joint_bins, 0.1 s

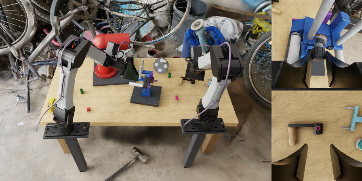R joints 3 87 34 1 16 15, 319 -352 472, 59 -24 -77, -33 -94 5, 48. L joints -32 117 64 11 74 19, 266 -22 543, -32 -93 -19, -90 24 36, 28. Camera -578 26 1402, 66 -3 -75, -4 -100 0

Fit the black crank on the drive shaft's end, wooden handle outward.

127 137 128 140 127 126 140 128 128 128 128 128 128 0
